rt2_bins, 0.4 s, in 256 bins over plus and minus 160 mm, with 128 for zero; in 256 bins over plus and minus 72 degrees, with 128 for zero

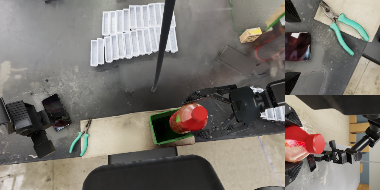R 218 -115 373, -15 92 -37, 99 17 1, 72. L 238 364 59, 1 0 -100, -47 88 0, 98. Camera 162 3 855, 24 -1 -97, -2 -100 0

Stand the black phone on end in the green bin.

0 127 123 64 128 128 128 177 129 127 101 128 128 129 14
